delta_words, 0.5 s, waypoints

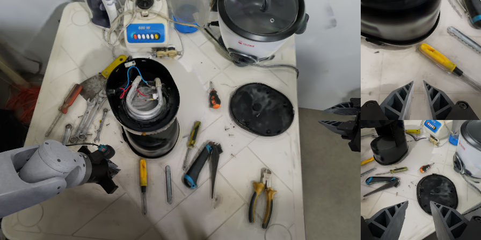R 322 645 266, -59 71 39, 55 1 83, 28. L -176 845 191, 35 91 22, 65 -7 -76, 12. Camera 909, 0 93 37, 100 0 0

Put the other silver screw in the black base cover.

R right 0 tipaway 0 close 1 L left 133 down 9 away 161 tipnear 8 cw 12 tipleft 18 close 1
